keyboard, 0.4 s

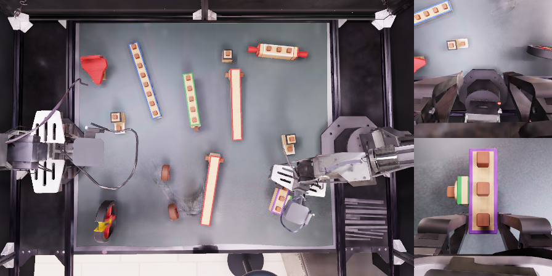R 235 790 -113, -13 93 -35, -95 -2 32, 31. L -285 578 -4, 3 100 -1, 0 -1 -100, 54. Camera 846, 1 100 4, 100 -1 0

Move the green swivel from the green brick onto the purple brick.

R> d1 f18 x31 L> d1
